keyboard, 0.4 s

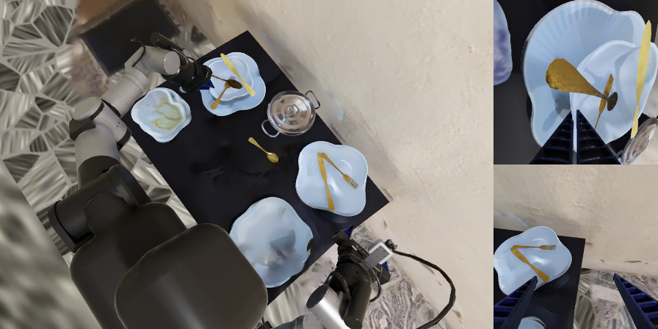R 338 880 9, 54 59 61, 73 4 -68, 103. L -132 1042 568, 46 87 20, 80 -50 34, 6. Camera 1098, 0 97 25, 100 0 0

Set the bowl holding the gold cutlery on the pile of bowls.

L> a1 r1 s1 x6
